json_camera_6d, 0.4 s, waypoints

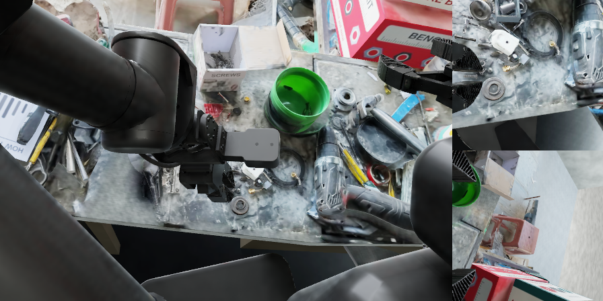R 290 -164 632, -40 -51 76, 91 -30 28, 105. L -1 72 710, 27 41 87, -10 91 -40, 13. Camera 702, 18 -37 -91
{"right": {"position": [0.290, -0.164, 0.632], "rotation": [-0.080, -0.804, -0.589, 0.912, -0.298, 0.282], "gripper": 0.105}, "left": {"position": [-0.001, 0.072, 0.710], "rotation": [0.957, -0.016, -0.288, -0.105, 0.911, -0.400], "gripper": 0.013}}

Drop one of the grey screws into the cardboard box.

{"right": {"position": [0.290, -0.164, 0.632], "rotation": [-0.080, -0.804, -0.589, 0.912, -0.298, 0.282], "gripper": 0.105}, "left": {"position": [0.002, 0.077, 0.722], "rotation": [0.957, -0.013, -0.289, -0.109, 0.910, -0.400], "gripper": 0.012}}
